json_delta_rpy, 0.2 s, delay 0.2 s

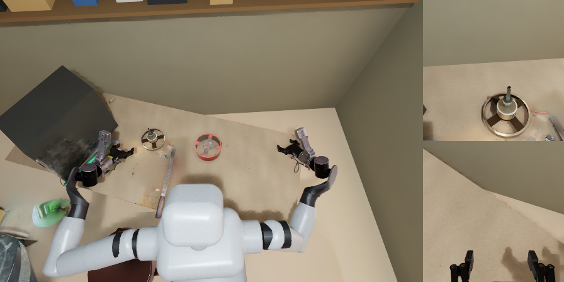R 464 -439 140, 76 31 -58, 38 -93 0, 71. L 472 369 185, 76 -31 -58, -37 -93 1, 71. Camera -94 -35 1278, 47 -2 -88, -6 -100 -1

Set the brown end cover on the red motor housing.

{"left": {"position": {"x": 8.5, "y": -9.7, "z": -4.6}, "rotation": {"roll": 0.2, "pitch": -0.4, "yaw": 0.6}}}
